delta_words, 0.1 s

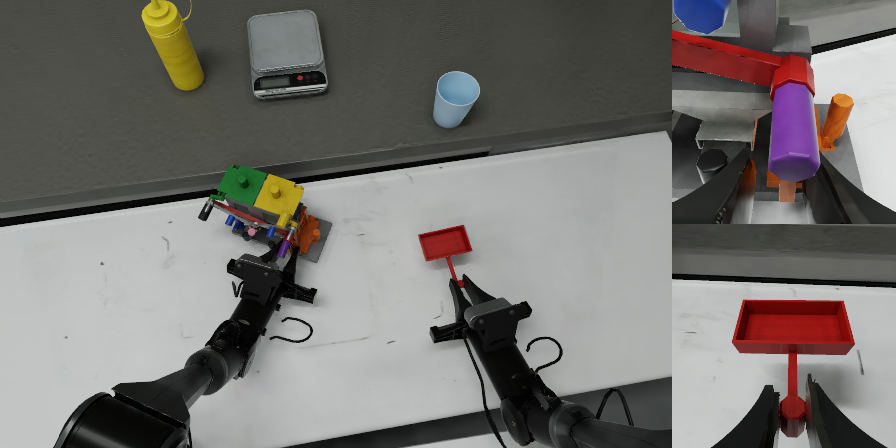R 207 711 184, -24 37 90, 97 1 26, 12. L -89 752 257, 32 37 87, 94 0 -34, 24. Camera 794, 0 92 38, 100 0 0

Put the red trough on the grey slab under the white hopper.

R right 0 tipaway 0 close 12 L left 1 down 2 tipaway 0
